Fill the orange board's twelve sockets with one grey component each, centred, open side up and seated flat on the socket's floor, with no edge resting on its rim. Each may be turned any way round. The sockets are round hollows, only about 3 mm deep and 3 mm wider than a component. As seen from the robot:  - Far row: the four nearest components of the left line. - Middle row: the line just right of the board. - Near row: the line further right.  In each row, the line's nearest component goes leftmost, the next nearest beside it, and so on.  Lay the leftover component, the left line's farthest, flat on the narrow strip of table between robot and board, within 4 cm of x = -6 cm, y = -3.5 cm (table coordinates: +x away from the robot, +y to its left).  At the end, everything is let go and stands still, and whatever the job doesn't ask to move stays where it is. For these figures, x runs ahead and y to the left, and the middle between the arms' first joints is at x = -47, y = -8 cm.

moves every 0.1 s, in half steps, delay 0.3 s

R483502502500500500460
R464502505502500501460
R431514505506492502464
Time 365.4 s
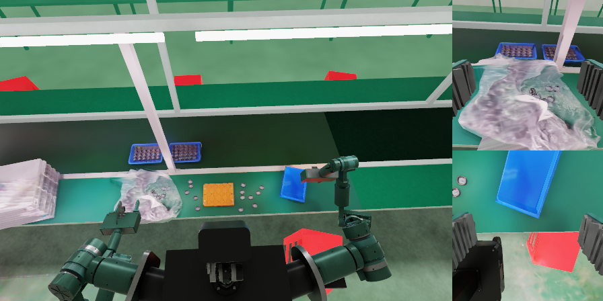C555 R612794405499596527600501501080e632774345 L383792378497536593600496505080e388773237

R404522507509486505475
R391532504511480506487
R388538504515476507500
R386542503517472508500e480526457
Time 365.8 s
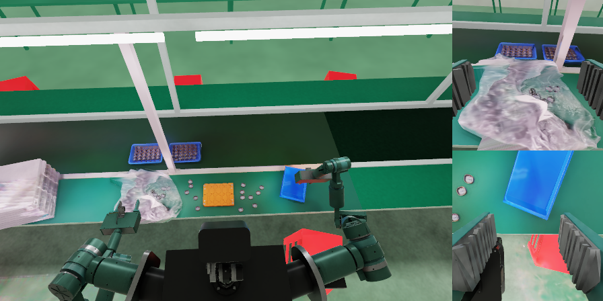C555 R599798405496596529600502507039e627776343 L383792378497536593600496505080e388773237

R386544500519468507500e489522456
R387546499519466507500
R389548500518468509500
R390548501518468509500
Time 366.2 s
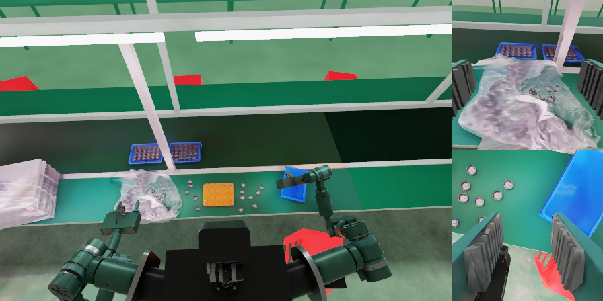C555 R575807406484590540596505528037e621782335 L383792378497536593600496505080e388773237

R392548500519468507500
R393550501519470507500
R394552499517472508500
R399552503514476508500
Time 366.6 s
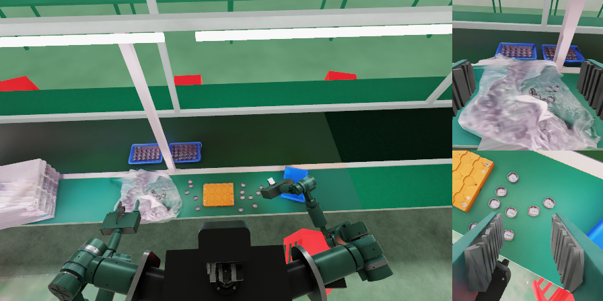C555 R552818406468583546585504552036e618786325 L383792378497536593600496505080e388773237

R405554505512478507500
R427548509509484505500
R447542512508490503500
R469530511
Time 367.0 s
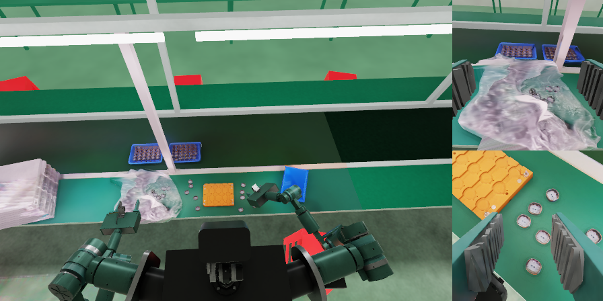C555 R532833405456577547573501568036e614787321 L383792378497536593600496505080e388773237

R481518511
R487506507
R492494504
R493492502
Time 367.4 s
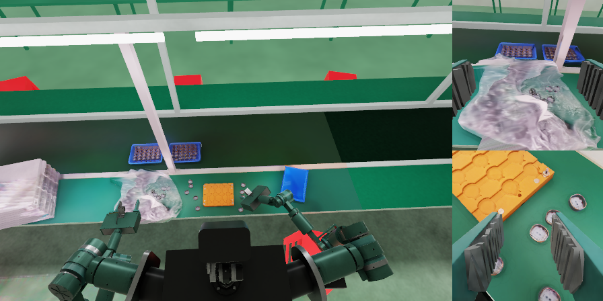C555 R526841407453575547570499571036e611787321 L383792378497536593600496505080e388773237

R493492502
R495494504
R495494504
R496496502
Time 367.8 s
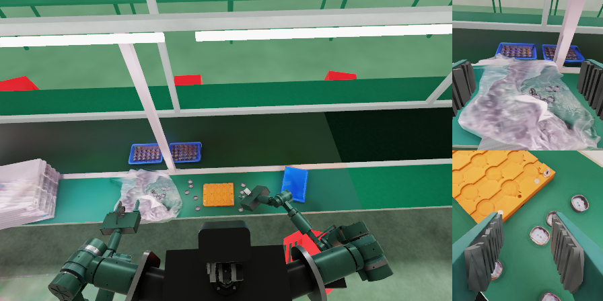C555 R526842407453575547570500571036e610787322 L383792378497536593600496505080e388773237

R497498500
hold
hold
hold
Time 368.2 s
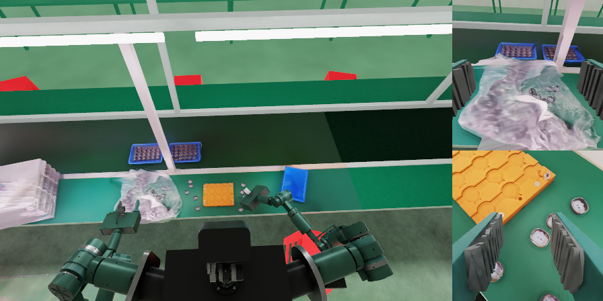C555 R525841408453575547570500571036e610787322 L383792378497536593600496505080e388773237

R503512512500504500500
R507524523502506501500
R506538525507516508500
R503550525511526511500
R500542513507518508500
R495528504502506501500
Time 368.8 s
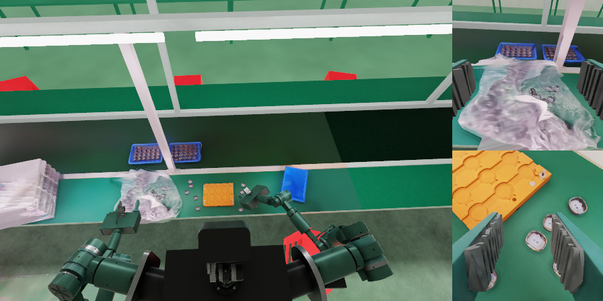C555 R525844414453571553575499566036e608787321 L383792378497536593600496505080e388773237

R497516508
R496508505
R499504502
hold
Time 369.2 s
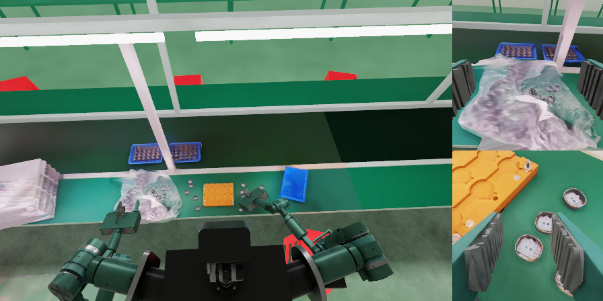C555 R526853414457569558580500560036e604788317 L383792378497536593600496505080e388773237

hold
hold
R499508502
R499516504500502500500
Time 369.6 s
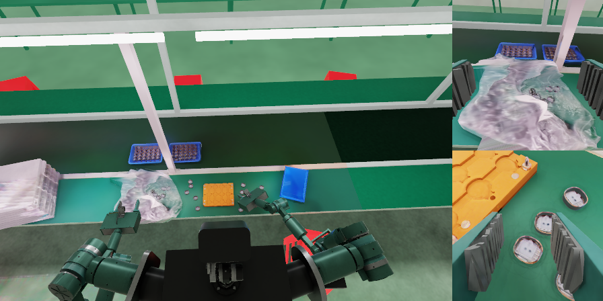C555 R525853414457569558580500560036e603788317 L383792378497536593600496505080e388773237

R500518503
R499516502500502500500
R500512503
R500510500
R500506500
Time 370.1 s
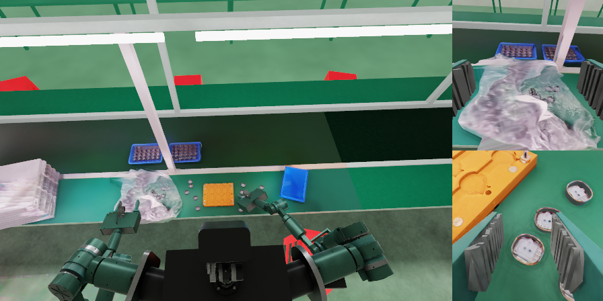C555 R525857415457569559581500559036e602788318 L383792378497536593600496505080e388773237

hold
hold
hold
hold
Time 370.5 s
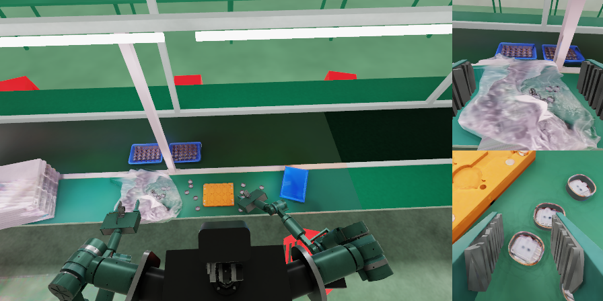C555 R526858415458569559581500558036e601788318 L383792378497536593600496505080e388773237

R500500500500502500464
R500500500500502500464
R500500500500500500473
R500500500500500500473
R500500500500500500473
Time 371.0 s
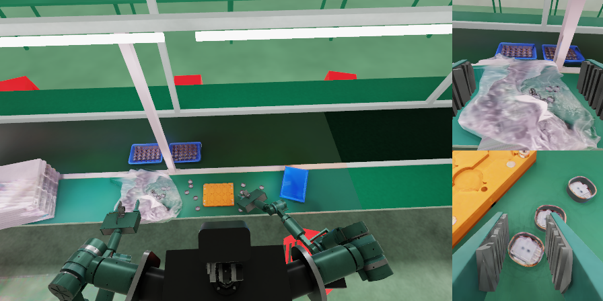C555 R525858415458569559581500558028e601788318 L383792378497536593600496505080e388773237

R497482500
R494464501
R458460503498496499490
R418460505498492499490
R393472508499488502490
R381484509499486502490
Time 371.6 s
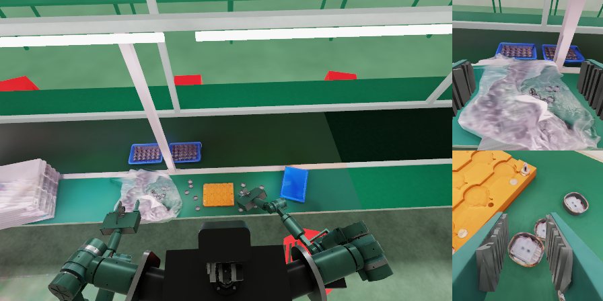C555 R522852415458569558581500559028e597787319 L383792378497536593600496505080e388773237

R389492510499488502490
R397496509499488502490
R419502510500492500490
R436504511500496500490
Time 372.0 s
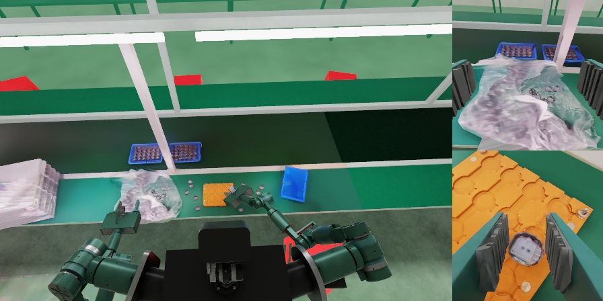C555 R498849417452570553575502566028e583781327 L383792378497536593600496505080e388773237

R459508507
R478508506
R489508504
R498508503500502500490e496488515
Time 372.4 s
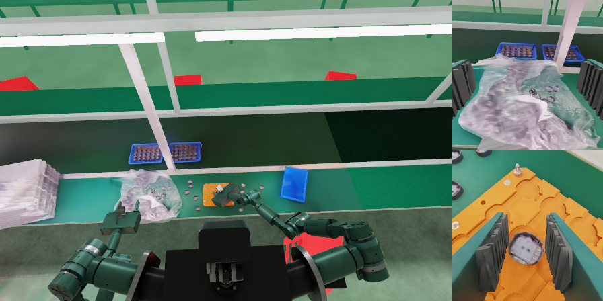C555 R484851419450570551572501569028e572772336 L383792378497536593600496505080e388773237

hold
hold
hold
hold
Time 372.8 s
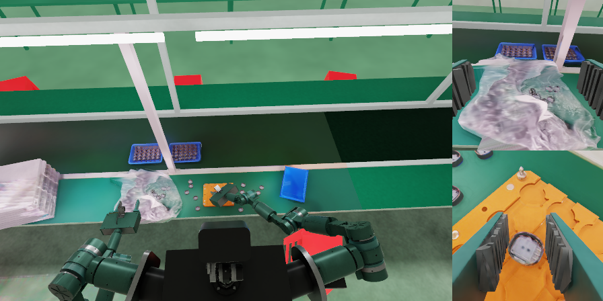C555 R483852419450570551573502568028e570769339 L383792378497536593600496505080e388773237

R502506501503502500490
R503512502503506500490
R502510501
R500506500
R500506500500502500490
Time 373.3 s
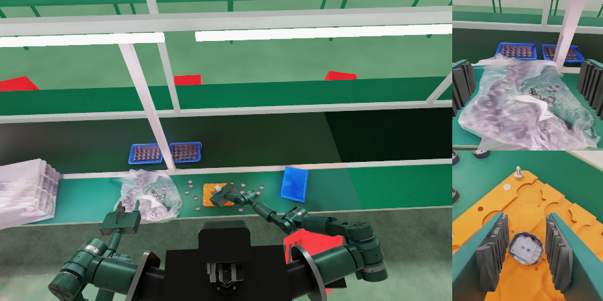C555 R484853420452570553574500567028e569769339 L383792378497536593600496505080e388773237

R499506502
R500500500
R500500500
R489478507
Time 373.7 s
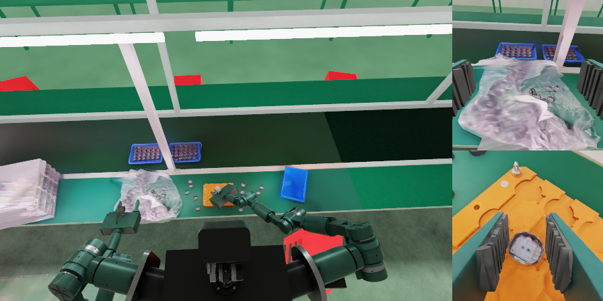C555 R484855420452569554575500566028e567768339 L383792378497536593600496505080e388773237

R497488500
Re502502497
hold
hold
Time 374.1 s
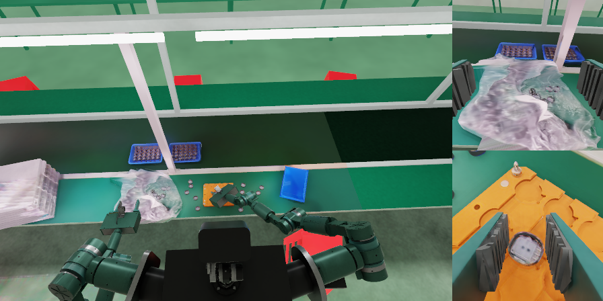C555 R483852421452569554575500566028e567768339 L383792378497536593600496505080e388773237

hold
R500502500500500500514
R500500500500500500512
R500498500500500500509
hold
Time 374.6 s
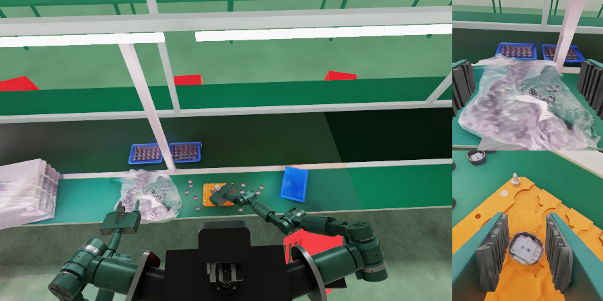C555 R483853421452569554575500566031e567768339 L383792378497536593600496505080e388773237

hold
hold
R510490500
R517478501
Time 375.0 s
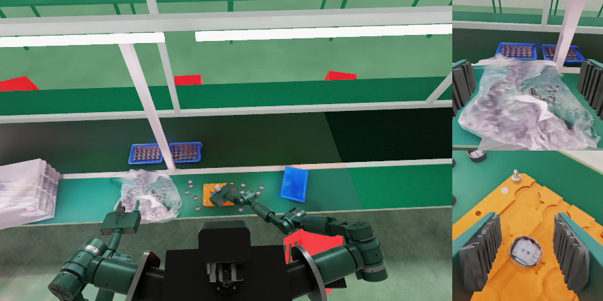C555 R483853421452569554575500566040e569770338 L383792378497536593600496505080e388773237

R553482500498502499500
R588490500497506498500
R607496502495508496500
R616506501494510495500e585536482
R614508507495510496500e581526490
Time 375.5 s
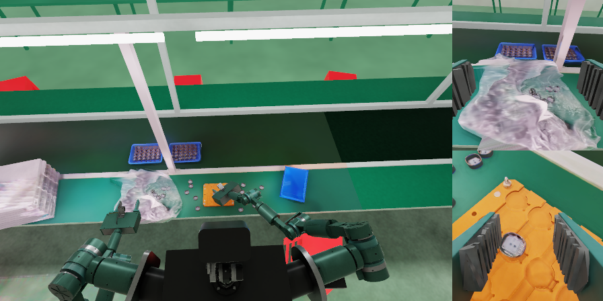C555 R493848421453569555576500565040e578776333 L383792378497536593600496505080e388773237

R605510505496506495500
R578512504497504498500
R557512508498504499500
R534516506498504496500
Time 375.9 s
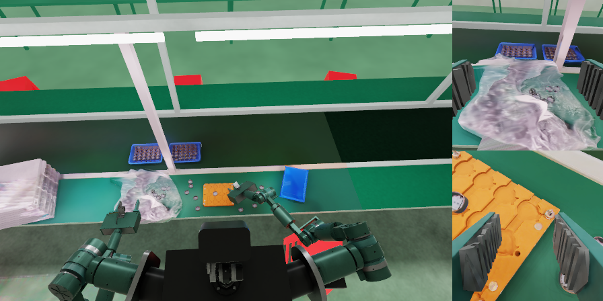C555 R516849422459573555580501559040e593783329 L383792378497536593600496505080e388773237

R516516505
R506510505498502499500
R500508503
R499504502
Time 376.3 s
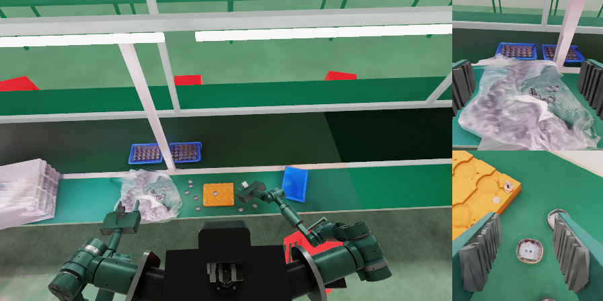C555 R526853423462575555582500557040e599784329 L383792378497536593600496505080e388773237

hold
hold
hold
R499508504
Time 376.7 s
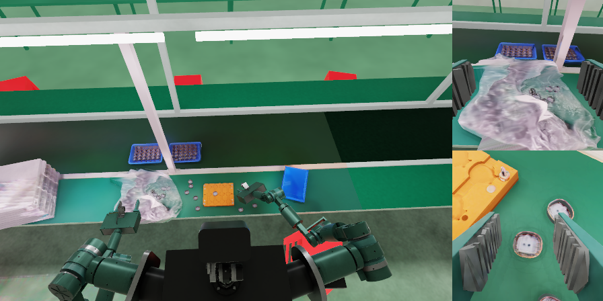C555 R526854423462575554582500557040e599784330 L383792378497536593600496505080e388773237

R498514506
R498514506
R498514503500502500500
R499510502
R500508500
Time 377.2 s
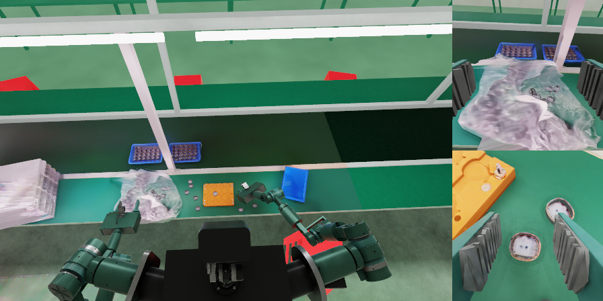C555 R526856424463575554582500557040e598783330 L383792378497536593600496505080e388773237

R500504500
hold
hold
hold
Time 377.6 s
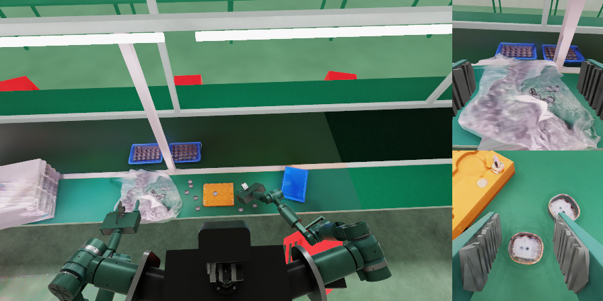C555 R526858424463575554583500556040e597783331 L383792378497536593600496505080e388773237

R500500500500500497460
R500500500500500497460
R499498502500500500470
R500500500500500500474
R500500500500500500474
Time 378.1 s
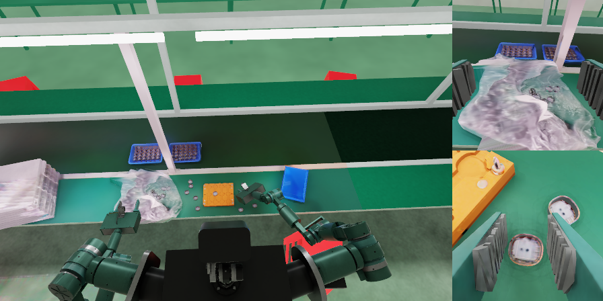C555 R525858425463575555583499556028e597783331 L383792378497536593600496505080e388773237

R500502500500500500474
R500486500
R497470500
R465466493500494500490
R434462487500486500490
R411476481499480502490
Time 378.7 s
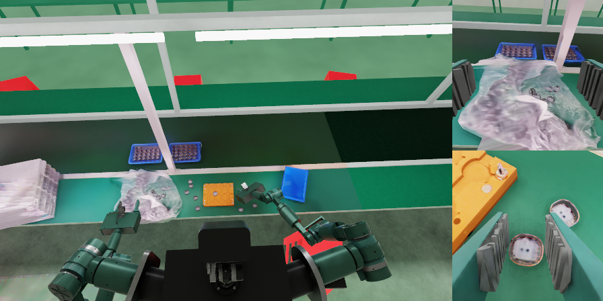C555 R524854425463575555583500556028e596783331 L383792378497536593600496505080e388773237

R399488480500476503490
R414494484502482501490
R433498491500488500490
R446504494500492500490
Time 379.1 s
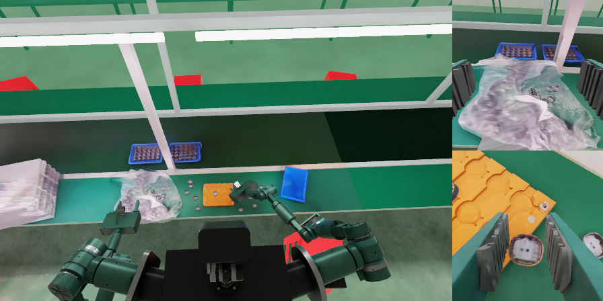C555 R508850421456576549574500567028e590780334 L383792378497536593600496505080e388773237

R457508497500494500490
R473510499
R485508503
R493508502
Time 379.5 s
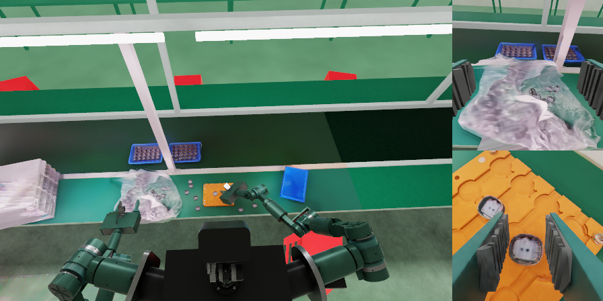C555 R496852419453576545569500572028e582775338 L383792378497536593600496505080e388773237

R496506502
hold
hold
hold
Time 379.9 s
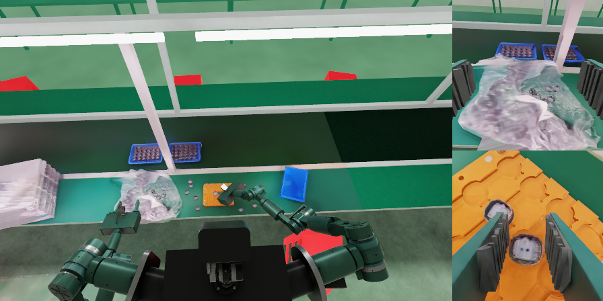C555 R494853419453576545569500573028e579773340 L383792378497536593600496505080e388773237

hold
R499502502
R495504504
R496504505500502500490
R499504502
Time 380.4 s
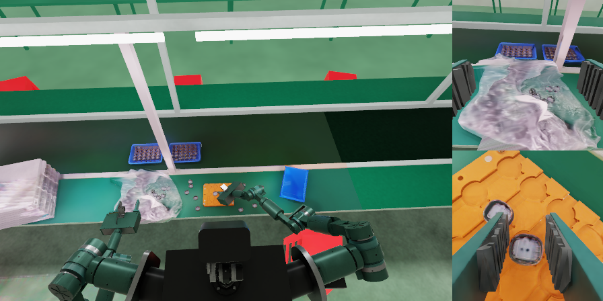C555 R494853420452576545569500573028e578773341 L383792378497536593600496505080e388773237

R498506499
R500506500
hold
hold
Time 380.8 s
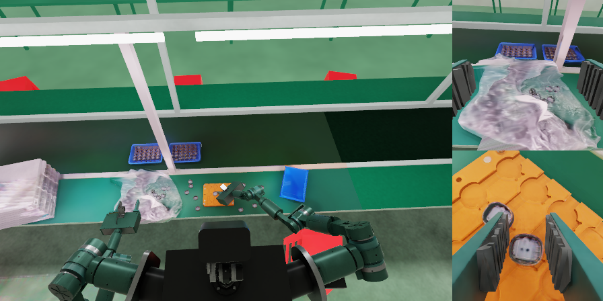C555 R493854420453576545569500572028e577772341 L383792378497536593600496505080e388773237

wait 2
R500500500500500500514
R500500500500500500510
R500502500500500500506
hold
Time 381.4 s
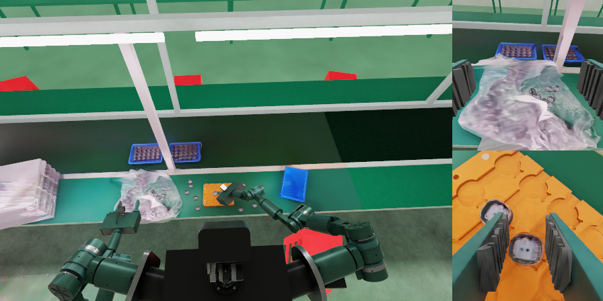C555 R493855420453576545569500572030e577772341 L383792378497536593600496505080e388773237

hold
hold
R506488502
R512476504
